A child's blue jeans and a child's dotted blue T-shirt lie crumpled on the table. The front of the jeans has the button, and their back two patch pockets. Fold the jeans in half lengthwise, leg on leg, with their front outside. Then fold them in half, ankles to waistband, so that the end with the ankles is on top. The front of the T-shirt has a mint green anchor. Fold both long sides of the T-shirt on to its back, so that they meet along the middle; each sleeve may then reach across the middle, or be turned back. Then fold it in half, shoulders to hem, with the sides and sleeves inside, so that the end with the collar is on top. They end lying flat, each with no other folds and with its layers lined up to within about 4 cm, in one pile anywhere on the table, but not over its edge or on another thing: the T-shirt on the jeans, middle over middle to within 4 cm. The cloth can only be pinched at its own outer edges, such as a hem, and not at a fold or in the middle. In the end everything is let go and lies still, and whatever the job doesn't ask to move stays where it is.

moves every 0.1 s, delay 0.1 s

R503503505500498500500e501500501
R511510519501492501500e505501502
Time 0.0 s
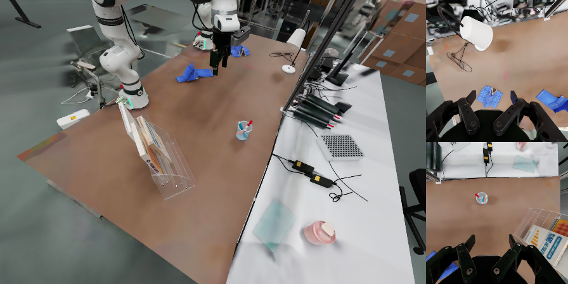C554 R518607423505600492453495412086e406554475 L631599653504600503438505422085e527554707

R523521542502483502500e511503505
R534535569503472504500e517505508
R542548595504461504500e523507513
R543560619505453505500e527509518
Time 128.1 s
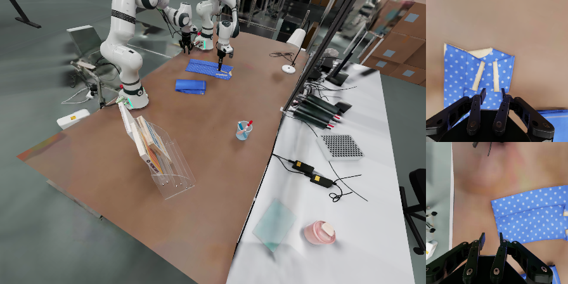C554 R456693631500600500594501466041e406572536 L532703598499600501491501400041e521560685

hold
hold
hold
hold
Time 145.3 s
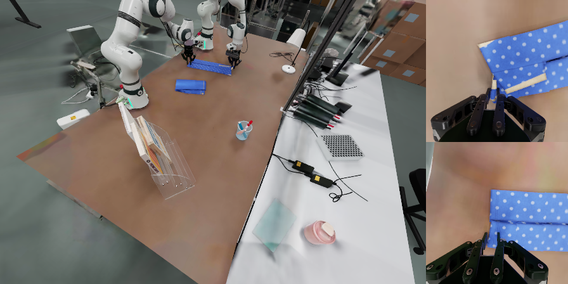C554 R460716629500600500599500488019e413583542 L567715629501600499412501547013e530560692

R497503498499500501482 L497502502501500501487
R497502499500501501486 L497502502501500501488
R497502499500501501487 L497502502501500501488
R497502500500501500487 L497502502
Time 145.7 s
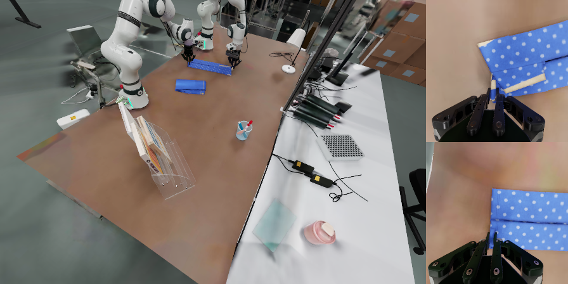C554 R460716628500600500599500488013e413583542 L567715629501600499412501547013e530560692

R497502500 L497502502
R497502500 L497502502
R497502500 L497502502
R497502500 L497502502
R497502500 L497502502
R497502500 L497502502
R497502500 L497502502
R497480500 L498478503
R497459500 L498454503
R497443499 L497431503500500499490
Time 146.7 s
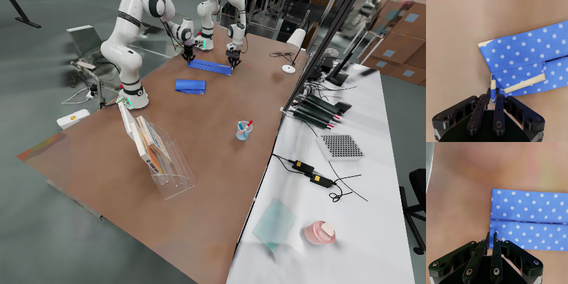C554 R460715629500600500599500488013e412582542 L567714628500600500412500547012e528558694

R497430496 L497412503
R496440494 L497427506500501497490
R495440489 L494425509500501496490
R494441484500500501490 L491425510500501497490
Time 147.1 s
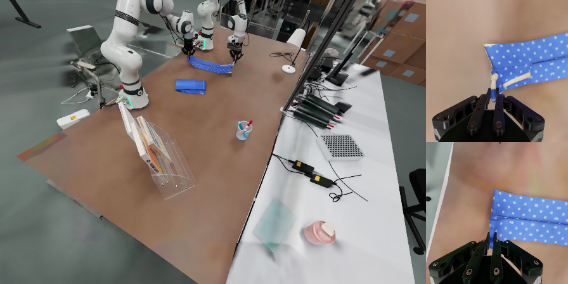C554 R460703630501600500599499488012e411577539 L568697626502600499411502546012e518553701

R492441474 L487422505500500497490
R491439466500499501490 L484418500500500497490
R488446457 L481426491500500497490
R486453451500497501490 L479436485499500497490
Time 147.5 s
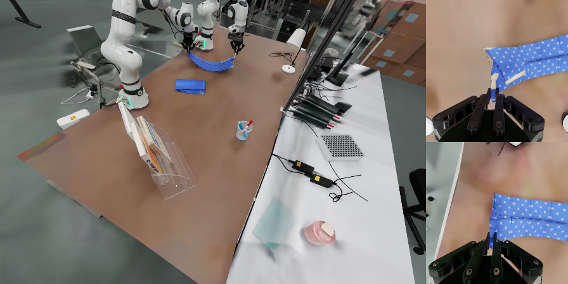C554 R460690628501600500599499488012e408571533 L567677625506600499411506545012e506549709

R486465456 L481455488
R485472452 L479464484500498499490
R485475449 L478466480
R485476444500497501490 L477464474500498499490
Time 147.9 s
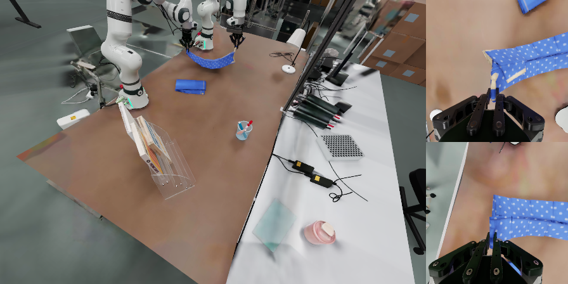C554 R459682618501600499599499490012e404564525 L564664619510600498411509545012e499549713

R484476441501497501490 L475463469500498499490
R484477439502497501490 L475464468500498498490
R483479441503497501490 L476467469501498498490
R483481442503497500490 L477470468502498497490
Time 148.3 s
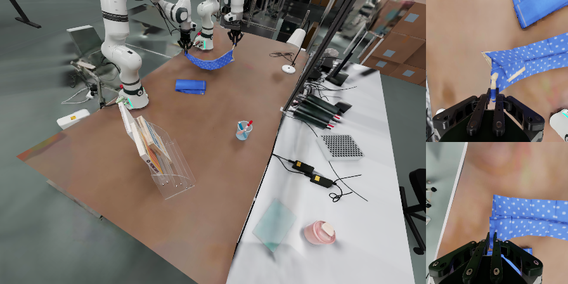C554 R457679605500600496600500492012e400558517 L558655609512599497410512542012e498549712

R483483443504497500490 L477472467502498498490
R483485446504498500490 L477474467502498498490
R484486446505498500490 L476474466502498498490
R484487446505498499490 L476474465502498498490
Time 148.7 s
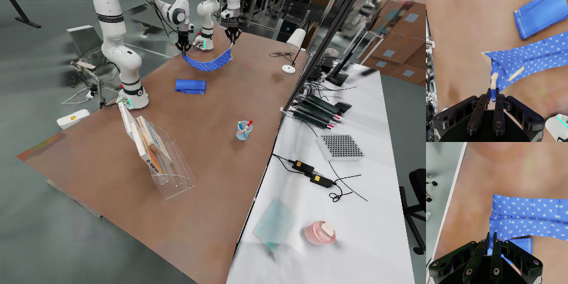C554 R454678590499600495600500494012e395554507 L552648599515599497410515540012e499549709

R484487447505498499490 L476475465502499498490
R484488448505497499490 L475476465502499498490
R485489448505497499490 L474477465502499498490
R485490448504497499490 L473477465502498498490
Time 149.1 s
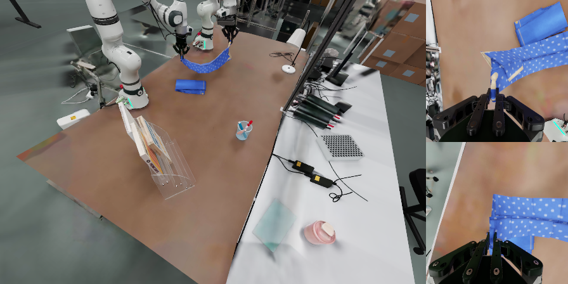C554 R451677575499600496600501496012e389551497 L544641587518598497409518538012e504550703

R486491449504498499490 L473477465501498498490
R486492449504498498490 L472477464501498498490
R487493450504497498490 L472478464502498498490
R488495449504497498490 L471479464502498498490
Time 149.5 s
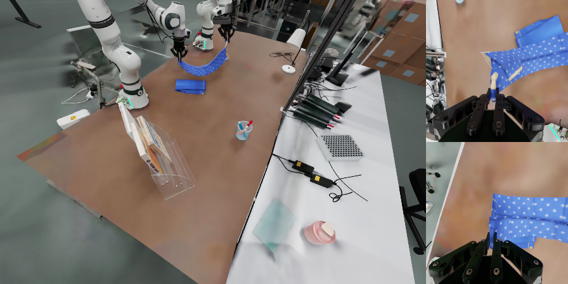C554 R449677564498600496600502497012e384549489 L538637577521598497409521536012e508552697

R488497450505497497490 L471480463
R489501450505497497490 L470483463502499498490
R488504451504497497490 L469485463502498498490
R488511453504497497490 L471494464
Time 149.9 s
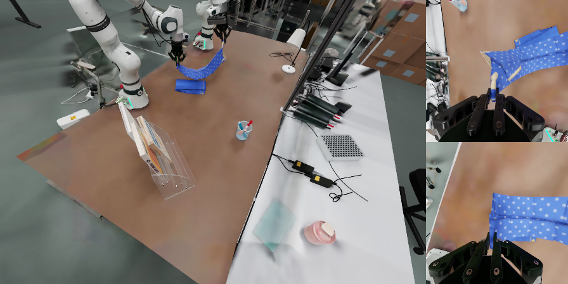C554 R447679549497600496600503500012e379549480 L530634565525597498409524535012e512558686

R489517457504497497490 L474502465
R490526464504498497490 L483514472
R491532471504499497490 L490524478
R493537479504499498490 L496530487
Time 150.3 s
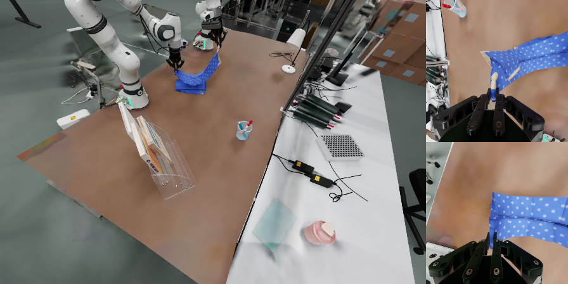C554 R445685540498600497600502501012e376550477 L523638556526597498409525534012e514563676

R496541485503499498490 L498532492
R499544490502499498490 L498532495
R500547493 L498532498
R501541495 L498526502
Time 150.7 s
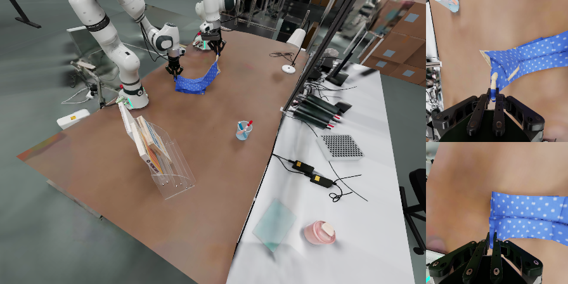C554 R443697536499600498600501501012e381549482 L523652552524597500408523533012e517568670

R501535496 L498520504
R501524498 L498509504
R501515500 L499501504
R502506501503500500490 L499494504
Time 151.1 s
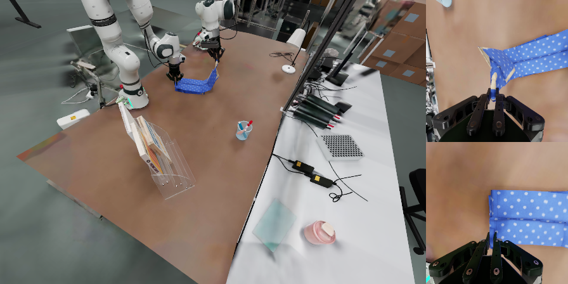C554 R443709535499600497600501502012e391550493 L523663552524597501408522533012e518571668

R502500502503500499490 L499490504
R503496502503500499519 L499488504
R502494502503501499519 L499488504
R502493502503501499519 L499488504
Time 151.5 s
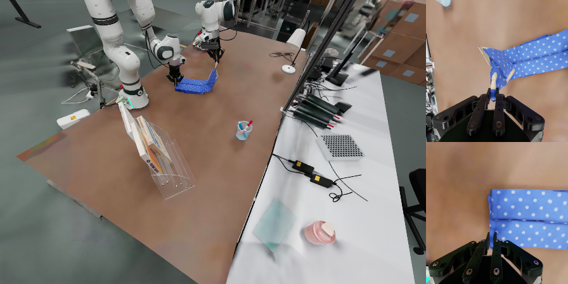C554 R443711535499600497600501502016e393551495 L523664552524597501408522533012e518571668

R501493502503501499510 L500488505
R501484501503500499506 L500489505
R500477501503500499500 L500492505
R499471501503500499505 L500496505
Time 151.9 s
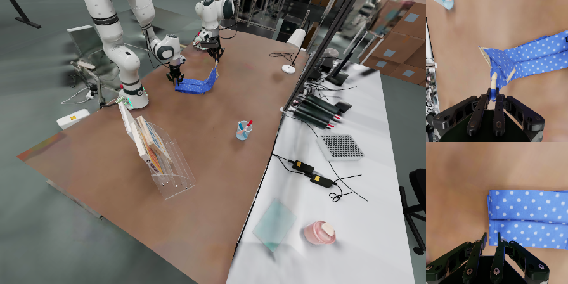C554 R444710536500600498600500502036e392550494 L523661552525597499409524534012e517570669

R498469499 L500500504
R497470497 L500502502
R497474495 L501502500
R497477494
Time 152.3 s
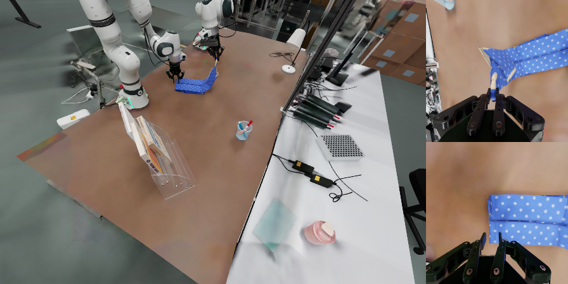C554 R444704537500600499600500502036e388550489 L522660553526597499409525534012e516568670

R497480493
R497481492
R497481492 L498501498
R497484492 L497501499
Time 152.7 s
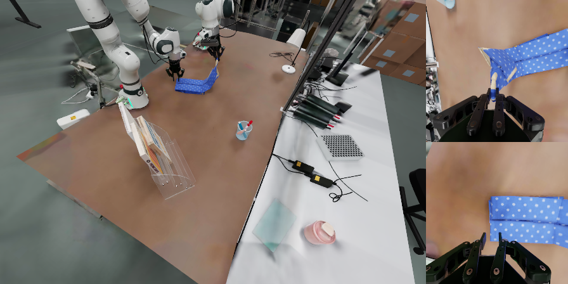C554 R444700537500600500600500502036e385549485 L523660553526597499409525534012e517568670

R497487493 L497501499
R497489493 L497501499
R497491492 L498501499
R497492492
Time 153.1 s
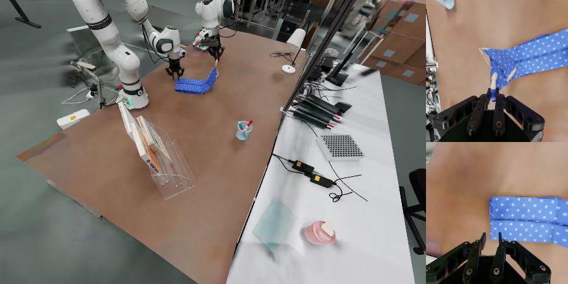C554 R444699537500600500600500502036e383549484 L523660553525597499409524534012e517568670

R497492492
R497493494
R497494496
R497497498
